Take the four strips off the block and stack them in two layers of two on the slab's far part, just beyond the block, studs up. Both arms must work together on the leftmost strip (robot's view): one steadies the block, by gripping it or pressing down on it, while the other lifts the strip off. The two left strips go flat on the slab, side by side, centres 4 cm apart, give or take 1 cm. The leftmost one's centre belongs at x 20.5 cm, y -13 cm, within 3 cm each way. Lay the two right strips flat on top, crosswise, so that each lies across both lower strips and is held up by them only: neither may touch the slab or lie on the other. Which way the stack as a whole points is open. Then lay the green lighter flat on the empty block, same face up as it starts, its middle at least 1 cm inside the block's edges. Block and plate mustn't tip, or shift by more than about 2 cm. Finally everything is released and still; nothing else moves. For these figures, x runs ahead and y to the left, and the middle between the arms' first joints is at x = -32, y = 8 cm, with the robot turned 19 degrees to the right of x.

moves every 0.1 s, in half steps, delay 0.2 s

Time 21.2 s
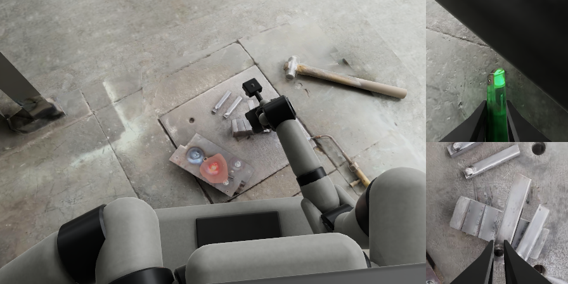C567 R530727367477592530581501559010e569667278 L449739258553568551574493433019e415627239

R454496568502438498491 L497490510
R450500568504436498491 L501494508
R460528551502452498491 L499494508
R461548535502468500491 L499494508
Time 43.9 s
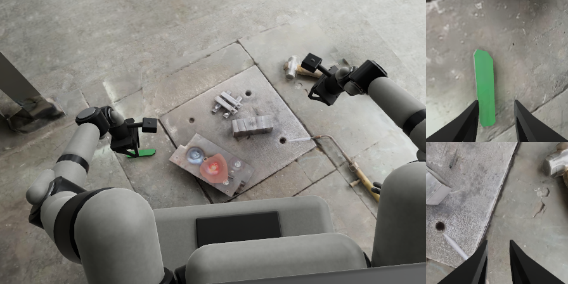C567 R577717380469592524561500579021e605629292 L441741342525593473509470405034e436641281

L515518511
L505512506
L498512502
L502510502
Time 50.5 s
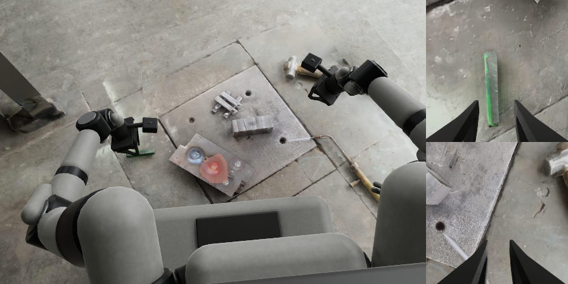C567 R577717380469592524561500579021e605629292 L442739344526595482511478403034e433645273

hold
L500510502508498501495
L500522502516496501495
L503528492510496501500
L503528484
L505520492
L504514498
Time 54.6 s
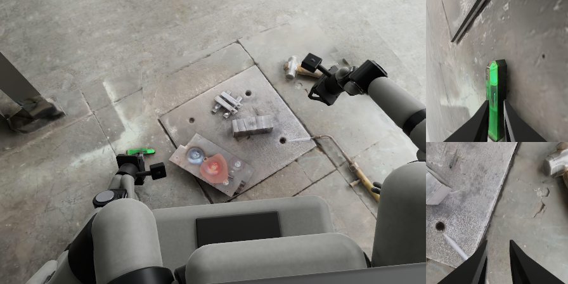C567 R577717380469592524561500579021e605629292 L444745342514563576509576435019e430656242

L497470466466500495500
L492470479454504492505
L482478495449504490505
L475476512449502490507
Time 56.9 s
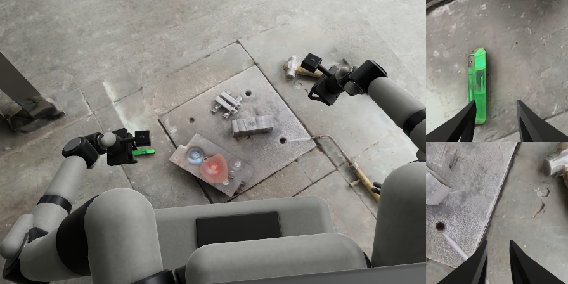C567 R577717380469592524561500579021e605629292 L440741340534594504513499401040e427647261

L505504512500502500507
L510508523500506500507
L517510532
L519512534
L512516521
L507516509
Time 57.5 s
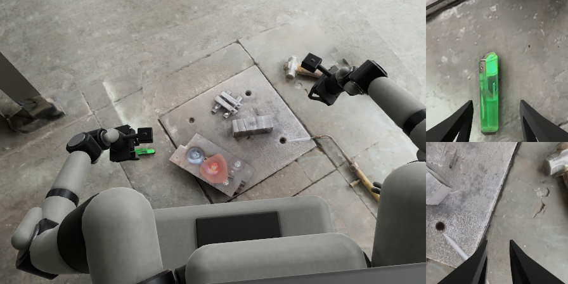C567 R577717380469592524561500579021e605629292 L442744345533594503511500401045e430649265

L500514502
L498512502
L498508504502498500494
L498506504502498500494
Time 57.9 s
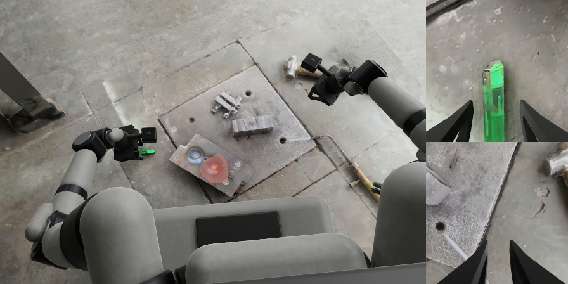C567 R577717380469592524561500579021e605629292 L443748345534594502510498401045e433650268

L498502506502498500463
L498500504502498500467
L498498502500500500482
L498498502500500500490
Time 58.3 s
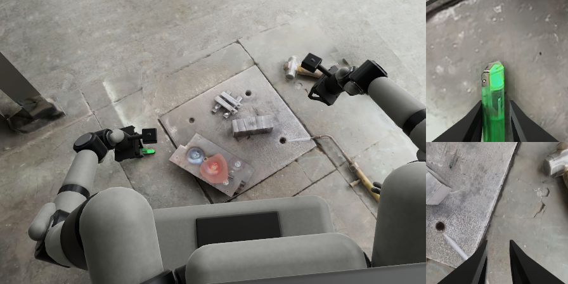C567 R577717380469592524561500579021e605629292 L443748345534594502511499401018e434651269

L498498502500498500490
L498500504502498500490
L498494502
L498490502
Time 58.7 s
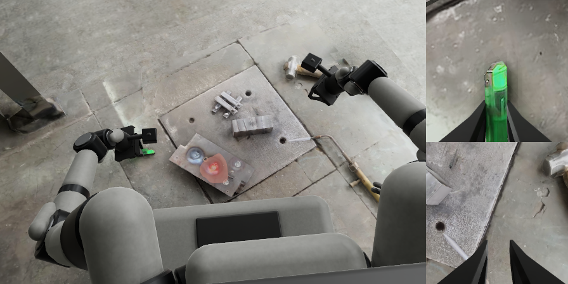C567 R577717380469592524561500579021e605629292 L443748345534594503511499401018e434651268

L500480500
L496478496
L497488492
L499500490
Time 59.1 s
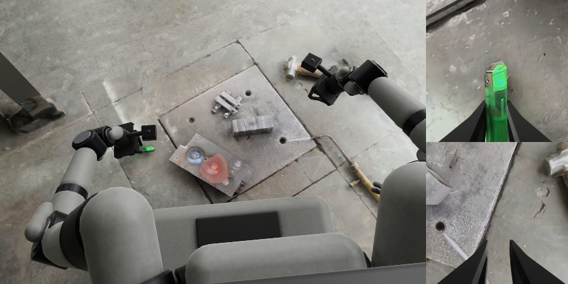C567 R577717380469592524561500579021e605629292 L443744347533594505511502401018e433650268

L503506488
L503506488
L503504490
L503504490
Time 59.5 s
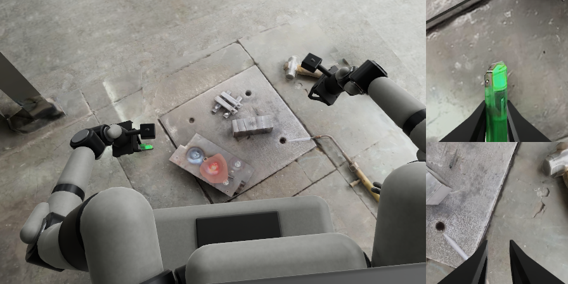C567 R577717380469592524561500579021e605629292 L443744347533594505511502401018e432649267

L503502492
hold
hold
hold
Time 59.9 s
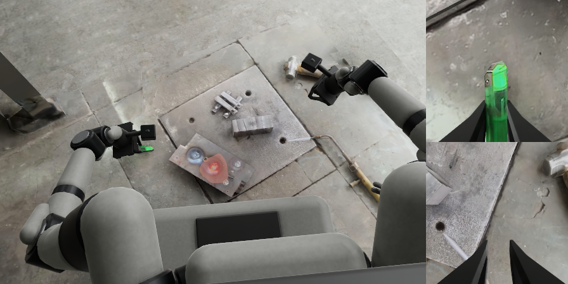C567 R577717380469592524561500579021e605629292 L443744346534594504511501401018e431649266

hold
L506474500
L512448503
L529426510
L543418514
L575444520
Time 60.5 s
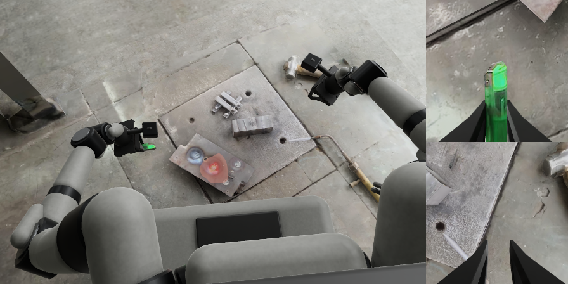C567 R577717380469592524561500579021e605629292 L447735346534594504512500401018e428647264

L590472526
L606488531
L616490534
L611486539
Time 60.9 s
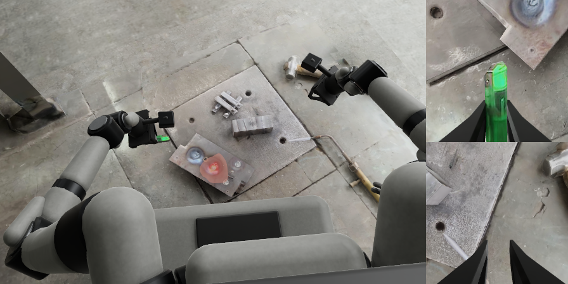C567 R577717380469592524561500579021e605629292 L464729348534594502512498401018e429646266

L609484541
L609484539
L607488537
L605490535e571524540
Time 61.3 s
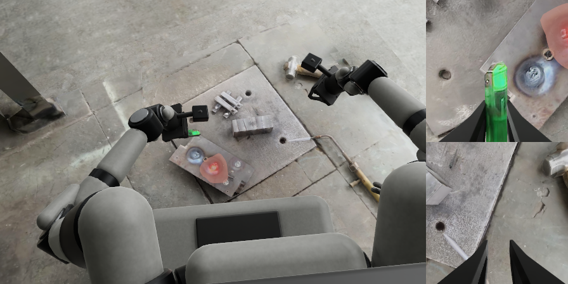C567 R577717380469592524561500579021e605629292 L487728354534594503511499401018e439652273

L609488537502498500490e577520541
L614490534
L614490534
L609488539
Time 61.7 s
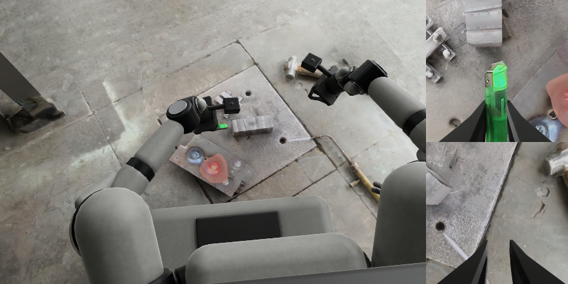C567 R577717380469592524561500579021e605629292 L508728358534594502512498401018e453655280

L611486539
L592504534506500500490
L570522528506500500490
L535526519
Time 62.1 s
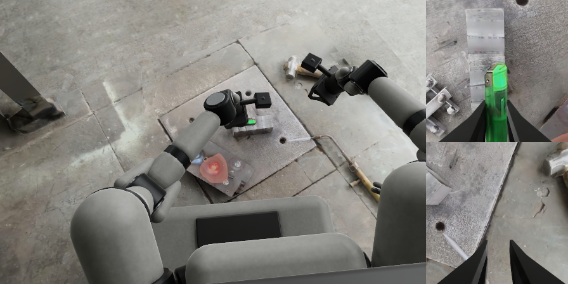C567 R577717380469592524561500579021e605629292 L529729363534594501512497401018e468655287

L511518515
L501508512
L501502508
L501498508
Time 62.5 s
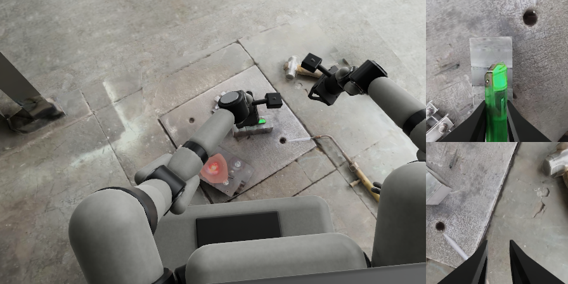C567 R577717380469592524561500579021e605629292 L532734364534594502512497401018e476654290

L501498508
L500498506
L500500504
hold
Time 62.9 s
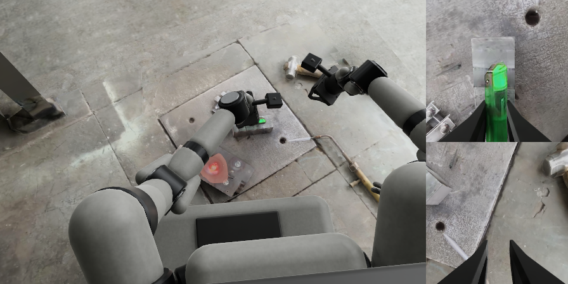C567 R577717380469592524561500579021e605629292 L533733365534594503512499401018e476654290

hold
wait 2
L502504502
L502510500
L502512500
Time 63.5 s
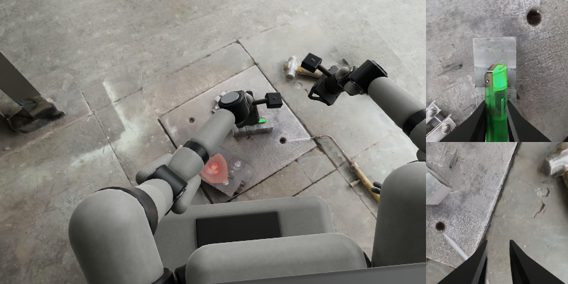C567 R577717380469592524561500579021e605629292 L533734365533594503512499401018e477654290

L502510500
L502504498500500500534
L502500498500500500534
L500500498500500500525
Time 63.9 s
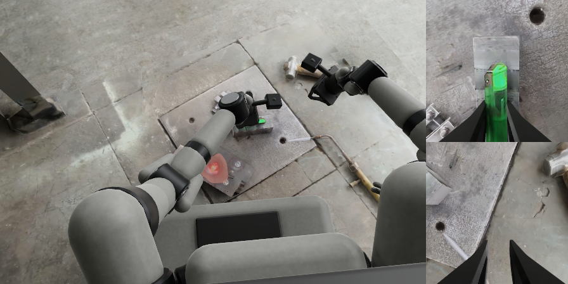C567 R577717380469592524561500579021e605629292 L533736366533594503512499401027e478654291

L500502498500500500506
hold
hold
hold
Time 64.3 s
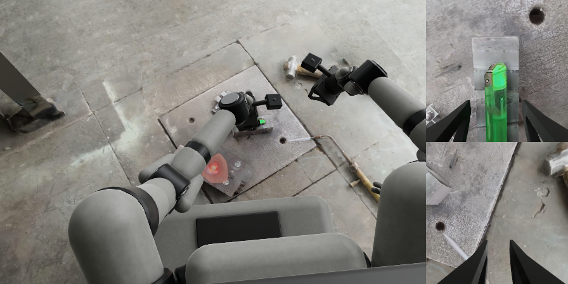C567 R577717380469592524561500579021e605629292 L533736365533594503513499401050e477654290

L498492500
L500484500
L494452500
L486426499
L444430475
L404446450
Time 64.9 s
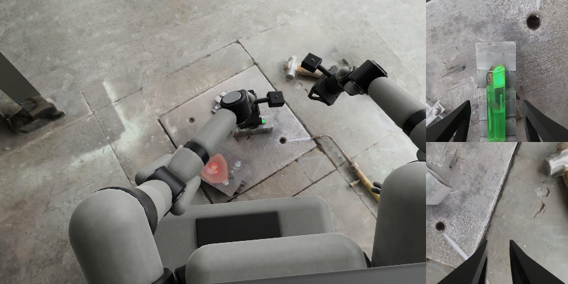C567 R577717380469592524561500579021e605629292 L533727365534594505513500401050e471655288

L366484423496498504500
L361506410492498503500
L369506407492500503500
L372494417494500503500
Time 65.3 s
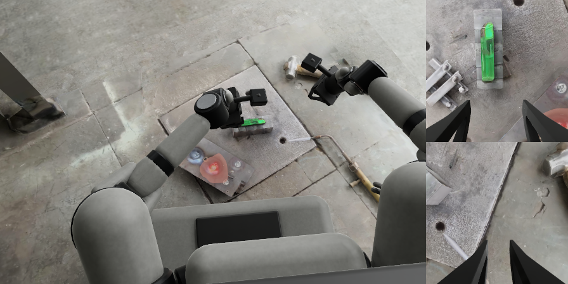C567 R577717380469592524561500579021e605629292 L513718354534594507512502401050e450654278

L376492417
L379494416e414466405
L402500426e433466418
L425504434
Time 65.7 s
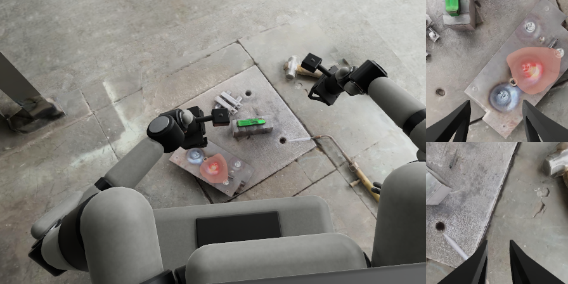C567 R577717380469592524561500579021e605629292 L488714340533594507513502401050e431649263

L465504459
L487502487
hold
hold
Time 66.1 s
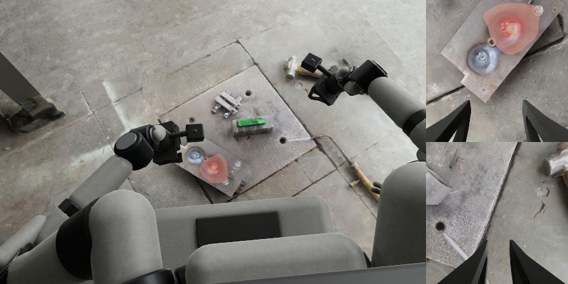C567 R577717380469592524561500579021e605629292 L478715332532595504513499401050e423644253

hold
hold
hold
hold
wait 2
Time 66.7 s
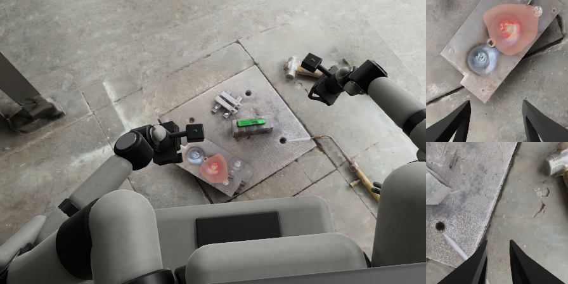C567 R577717380469592524561500579021e605629292 L478714332533594503513499401050e423644253

hold
hold
hold
hold
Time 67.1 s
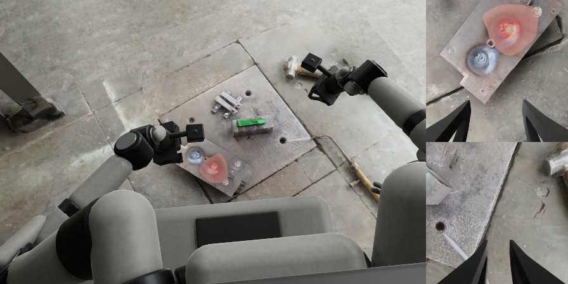C567 R577717380469592524561500579021e605629292 L478714332533594503513499401050e423644253

done
